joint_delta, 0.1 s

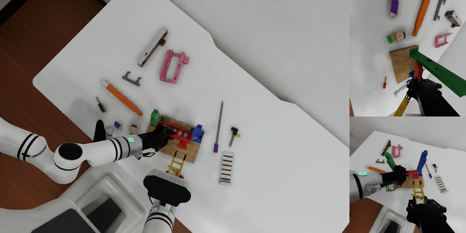R joints 35 104 31 121 19 -91 -112, 247 -73 149, 33 15 -93, 40 -92 0, 36. L joints -17 -111 -26 -94 17 46 -14, 338 18 98, 61 -35 -71, 79 34 50, 14. Camera 319 -14 843, 9 9 -99, 68 -73 0

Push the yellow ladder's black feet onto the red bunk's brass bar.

R509506507481506510494464 L500500500500500500500486
